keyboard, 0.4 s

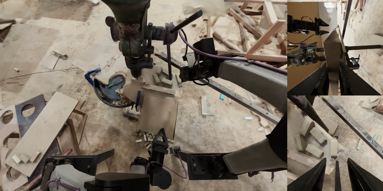R 223 533 308, -7 93 36, 99 1 16, 49. L 91 579 33, 23 4 97, -2 100 -4, 18. Camera 612, 1 94 35, 100 -1 0

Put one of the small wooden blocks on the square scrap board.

R> a5 f11 w4 x1 L> f5 j1 x18
